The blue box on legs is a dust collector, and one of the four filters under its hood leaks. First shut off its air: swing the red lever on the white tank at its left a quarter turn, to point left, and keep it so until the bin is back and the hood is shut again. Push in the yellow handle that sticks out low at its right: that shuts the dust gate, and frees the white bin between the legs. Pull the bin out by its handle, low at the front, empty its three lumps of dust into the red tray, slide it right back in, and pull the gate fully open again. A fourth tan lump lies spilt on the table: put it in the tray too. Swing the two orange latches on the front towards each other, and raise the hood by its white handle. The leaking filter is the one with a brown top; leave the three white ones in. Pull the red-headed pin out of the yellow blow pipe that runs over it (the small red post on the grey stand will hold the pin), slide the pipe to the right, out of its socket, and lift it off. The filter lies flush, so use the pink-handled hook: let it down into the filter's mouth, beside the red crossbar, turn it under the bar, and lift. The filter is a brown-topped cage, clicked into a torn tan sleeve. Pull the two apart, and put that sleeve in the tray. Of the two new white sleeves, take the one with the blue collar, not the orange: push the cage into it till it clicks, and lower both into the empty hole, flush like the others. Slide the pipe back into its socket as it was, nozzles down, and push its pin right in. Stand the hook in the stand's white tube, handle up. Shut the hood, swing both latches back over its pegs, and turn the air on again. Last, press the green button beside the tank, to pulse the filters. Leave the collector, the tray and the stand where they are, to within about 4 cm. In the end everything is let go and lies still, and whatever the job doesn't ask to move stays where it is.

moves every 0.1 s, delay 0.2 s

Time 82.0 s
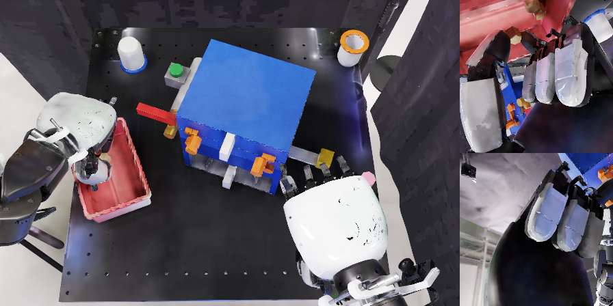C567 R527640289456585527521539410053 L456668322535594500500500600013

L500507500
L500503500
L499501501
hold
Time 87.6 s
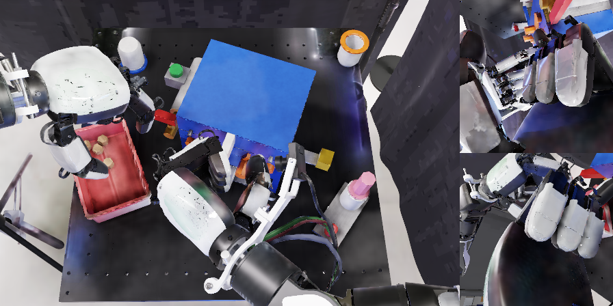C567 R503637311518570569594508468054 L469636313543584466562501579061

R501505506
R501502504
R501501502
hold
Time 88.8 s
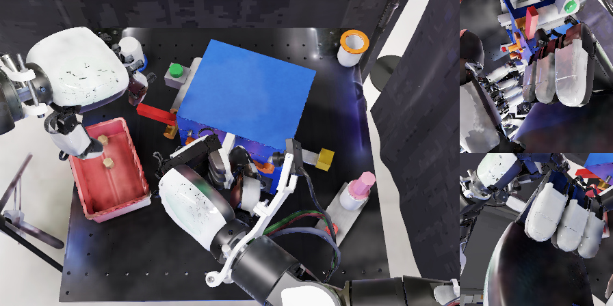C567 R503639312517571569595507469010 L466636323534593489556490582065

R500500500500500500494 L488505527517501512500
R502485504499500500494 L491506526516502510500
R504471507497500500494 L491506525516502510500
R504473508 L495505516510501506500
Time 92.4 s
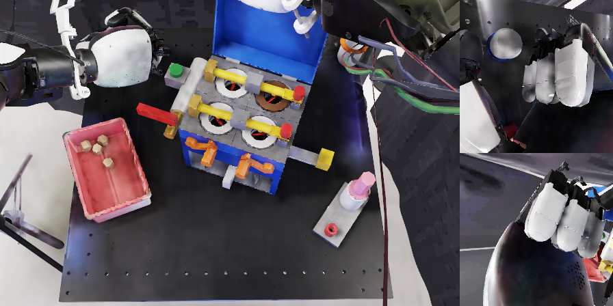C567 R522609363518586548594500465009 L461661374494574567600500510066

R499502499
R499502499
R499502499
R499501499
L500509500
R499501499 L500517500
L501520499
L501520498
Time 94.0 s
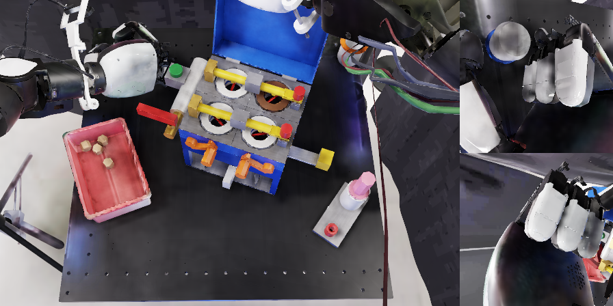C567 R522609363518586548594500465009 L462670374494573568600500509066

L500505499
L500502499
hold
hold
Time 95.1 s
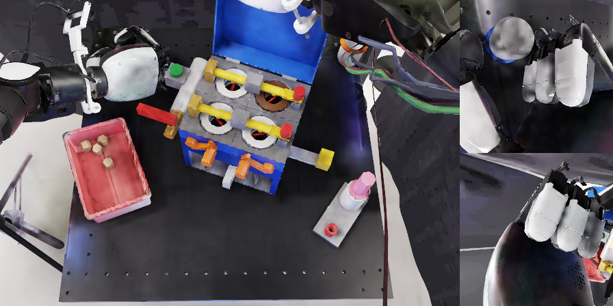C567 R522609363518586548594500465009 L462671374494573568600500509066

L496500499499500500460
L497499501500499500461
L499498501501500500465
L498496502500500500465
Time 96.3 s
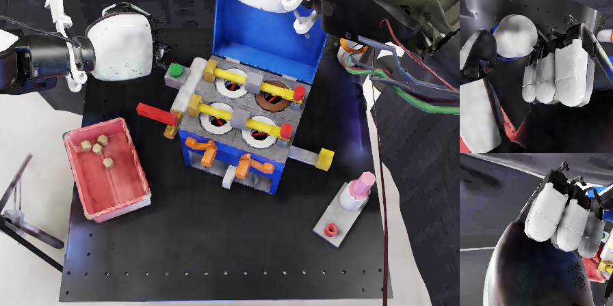C567 R522609363518586548594500465009 L463653367498587549598492518039

L493465468490494493490
L493474467491495494490
L493482471492495495490
L493485471492495495490
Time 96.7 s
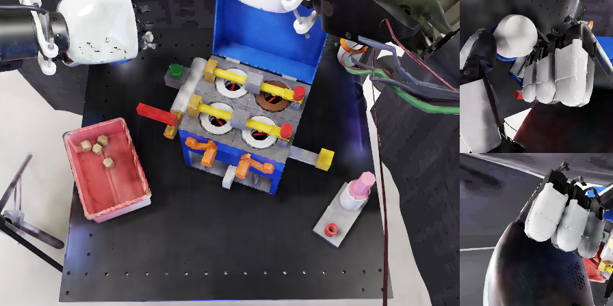C567 R522609363518586548594500465009 L462638354506596528594485531039

L494488467491494494490
L494490469492495495490
L494493468491495495490
L494495466490494494490
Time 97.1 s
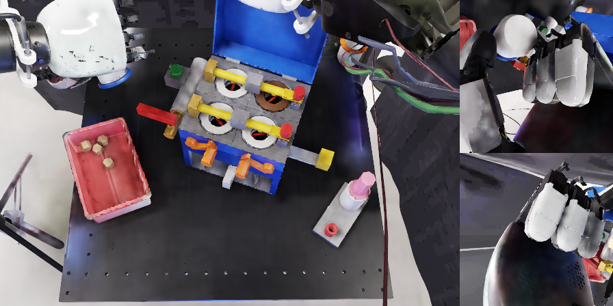C567 R522609363518586548594500465009 L461635343511598517591484538039

L495496468491495494490
L494497467491495494490
L494499465490494494490
L495500466490495494490
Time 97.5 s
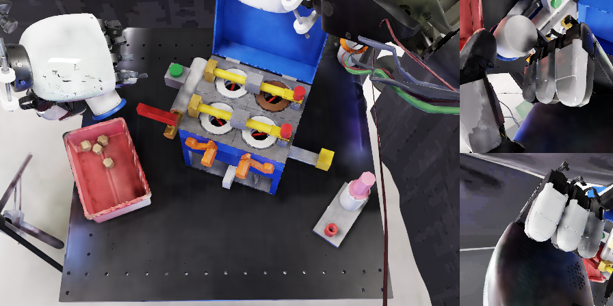C567 R522609363518586548594500465009 L461633330518598503587483547039

L495501466490495494490
L494503464489494493490
L494504466490494494490
L494508467489494494490
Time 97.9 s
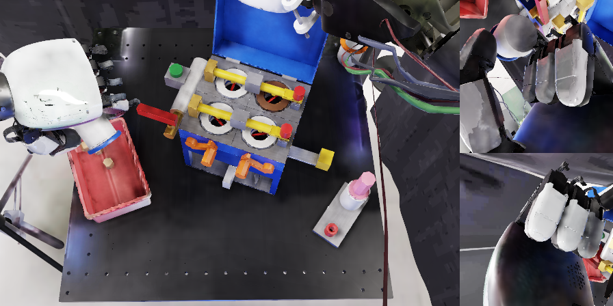C567 R522609363518586548594500465008 L460633317526596491582482554039

L495511466488493494490
L495512469489494495490
L496515470489494494490
L497518469487494493490
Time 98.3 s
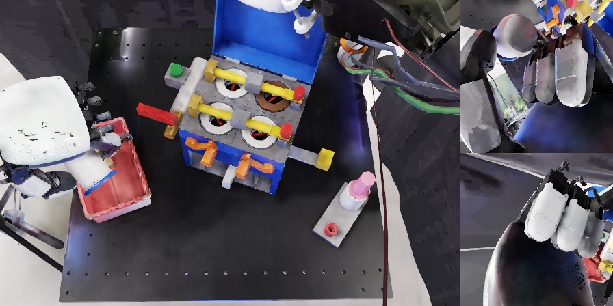C567 R522609363518586548594500465008 L459637304535591479577485562039

L498514476488495494490
L499517481488495494490
L500523482489494494490
L499533479485493493490
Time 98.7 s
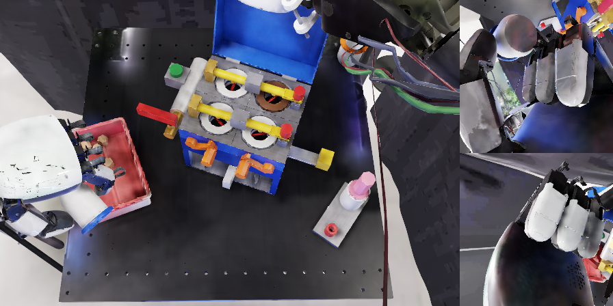C567 R522609363518586548594500465008 L458643295542586471572487568039

L501536480484494492490
L504529484487496492490
L502529487488495493490
L502528488489495493490
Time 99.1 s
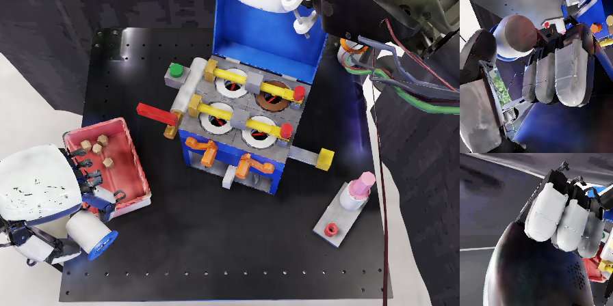C567 R522609363518586548594500465008 L457654288551577461566493575039

L502528488490496494490
L502522490492498496490
L503517494495499497490
L502514497498499498490
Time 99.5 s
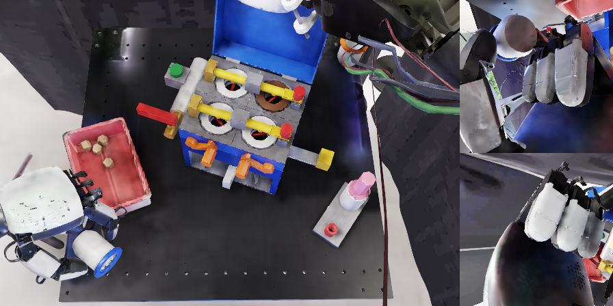C567 R522609363518586548594500465008 L457664284559567456561499579039

L502512498
L502510498
L502509498498500498490
L501507499
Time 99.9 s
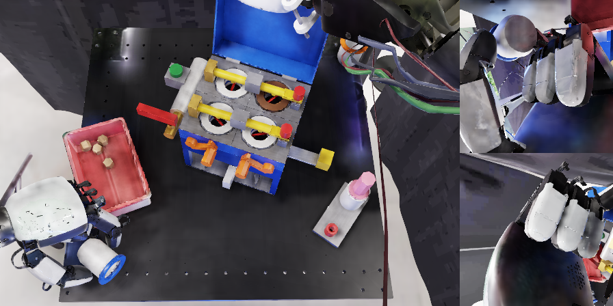C567 R522609363518586548594500465008 L457669283561565454560500580039

L501507499
L501507499
L501507500
L502505500
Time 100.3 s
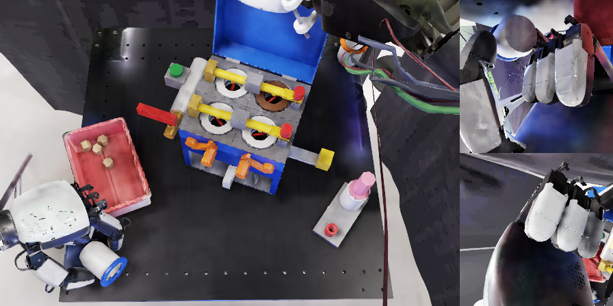C567 R522609363518586548594500465008 L457671283562563454560500580039

L501505499
L501504499
L501504499
L501504499
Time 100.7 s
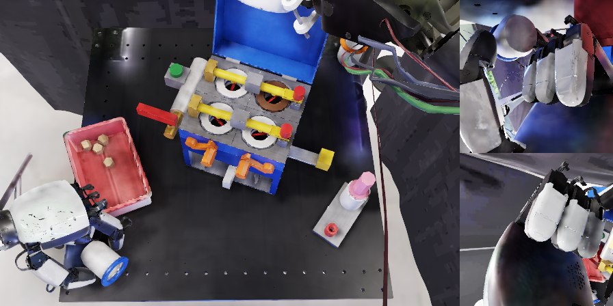C567 R522609363518586548594500465008 L458671283562563454561498580039

L501505499
L501504499
L501504499
R499501499499500500539 L500504499499499501540
R499501499499500500539 L500504499499499501540
R500500500500500500530 L501504499499499501532
R503493504503501501518 L500504499499500501520
R505495504502501501511 L500504499499500501512
R505495504502501501508 L500504499499500501508
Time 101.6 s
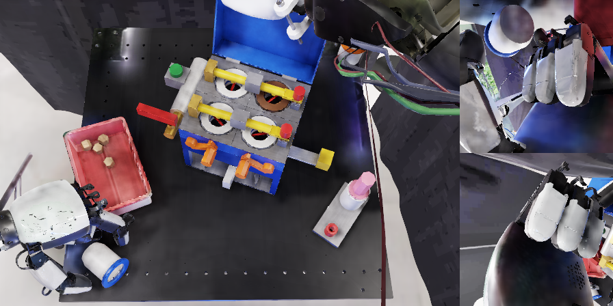C567 R520611361518587546594498467032 L458671283563563454560498580064

R504496503501501501506 L500504499499500501506
R502496503501501500505 L500504498499500501505
R501497502501500500505 L500504498499500501505
R500498502501500500505 L500504499499500501505
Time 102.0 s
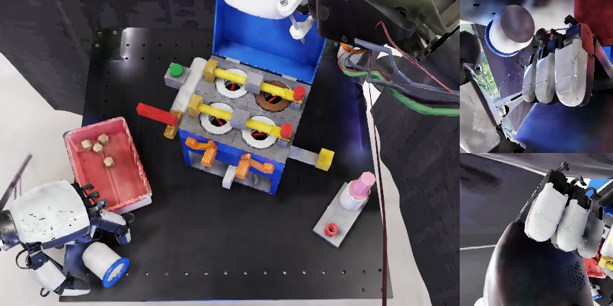C567 R521611361518587545594499466037 L458671283563563454560498580069

R498498501501500501505 L500504499
R499498500 L500504499
R498486493 L500504499
R498474486 L500504499
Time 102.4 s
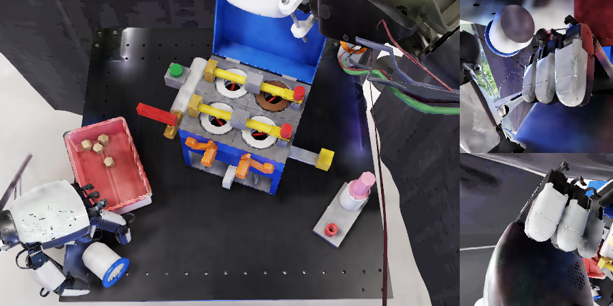C567 R521611362518587546594499466037 L458671283563563454560498580070

R504467485498504503500 L497491501
R512470486495508506500 L494477503
R523474490493511508500 L495466509503499503500
R528476491492513509500 L500458516507499503500
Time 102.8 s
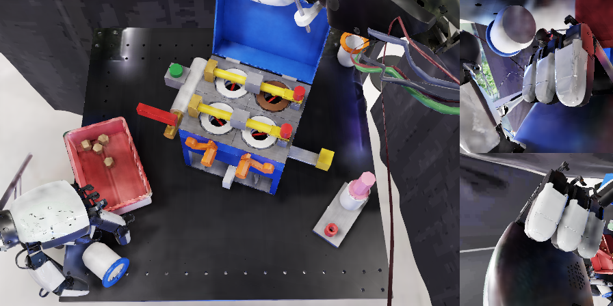C567 R522602357516589542592502462038 L457671283562563453560501580070

R527482492493511509500 L512464519510498502500
R524487493494509507500 L520471521513498502500
R523491493493509507500 L527475519513497501500
R515495496496506504500 L519483511508498500500
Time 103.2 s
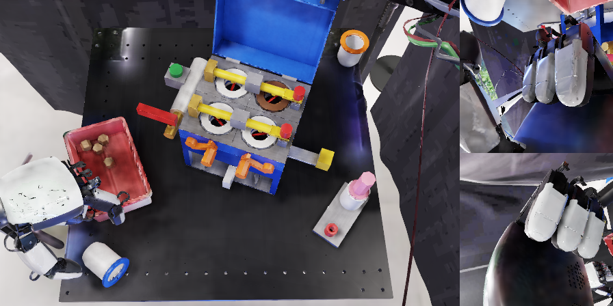C567 R530593353509595531585508448038 L459659288560569460558497581070

R514501496497506504500 L519483510507499500500
R515507493495507505500 L523482514509499501500
R520508492494508506500 L529477518511499500500
R514505495497505504500 L522483510507500498500
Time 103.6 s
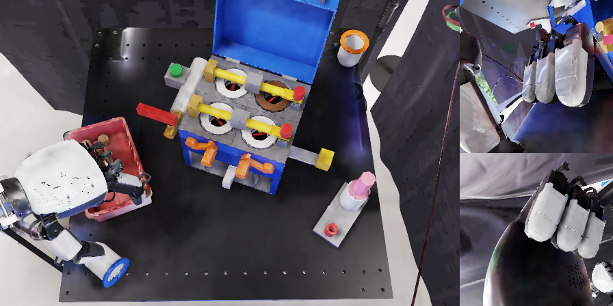C567 R536592351505597523579510440038 L467654294559575470557488581070

R512509496497505504500 L520484510506501499500
R512515495495507505500 L524483514508501501500
R515519494494508506500 L531477517511502501500
R512513497496505503500 L523483509506502499500
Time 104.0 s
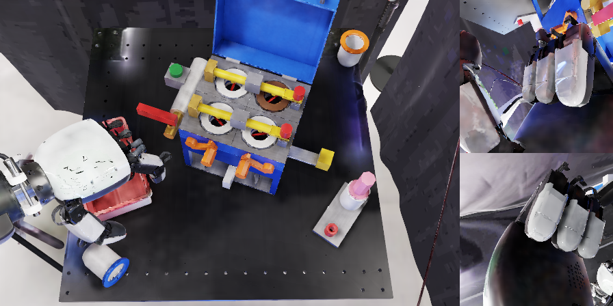C567 R541596349499599516573511432038 L474648299558579479557480580070

R510513497496505504500 L522485510506502500500
R510516496495507506500 L523483516508502503500
R512519495494509507500 L530478518509503503500
R511513497496506504500 L522483511506503501500
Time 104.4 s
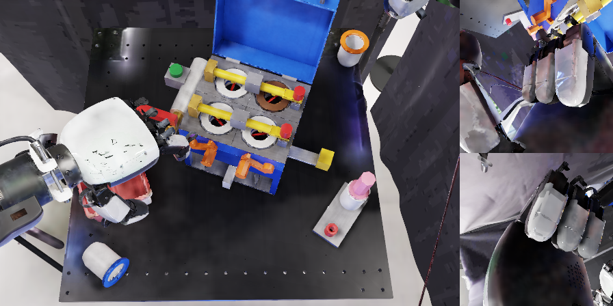C567 R545602347492599508565512425038 L483641306554583487559473576070

R510514498497505503500 L523486510505504502500
R508517497495507505500 L525484515508504505500
R510521496494508506500 L530480520510505506500
R509514498497505503500 L524484510506504503500
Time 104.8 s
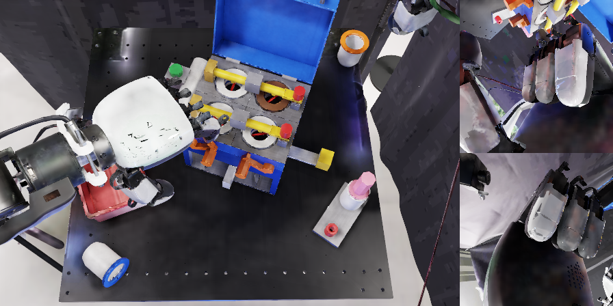C567 R548607346487599503558511419038 L491637309550586491563470571070

R510514498496506504500 L524487511505505505500
R509518497495508507500 L527486516506505508500
R511521497494509507500 L531483517506506508500
R514524496493509507500 L538485513503507507500
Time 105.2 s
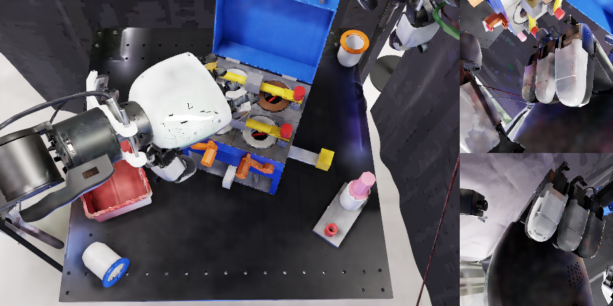C567 R551613344479598498549509413038 L499632316541591499570469565070

R514525496492510508500 L539489516504507510500
R512521496494508507500 L532492515504505510500
R513523496494509507500 L533496513503505511500
R513527495492511509500 L534502516503506515500
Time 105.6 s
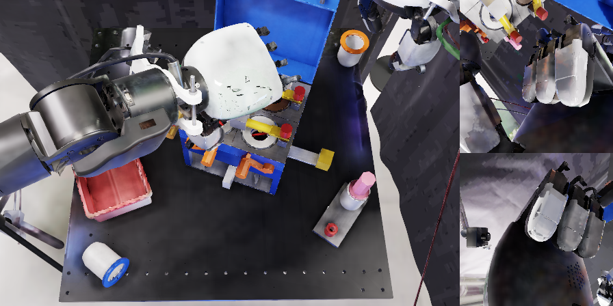C567 R556623342468594491537503407038 L512627323527596503579476557070

R512520497494508505500 L527501512502504511500
R509509499498504501500 L529503509500503511500
R502500501 L526506512501503513500
L523505511501503511500
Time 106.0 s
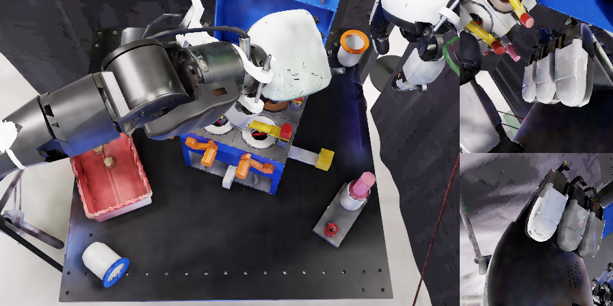C567 R559630341460591487527498404038 L519629328512599505584488553070

L519507506500502506500
L513510504500501503500
L508511506
L506511505500500502500
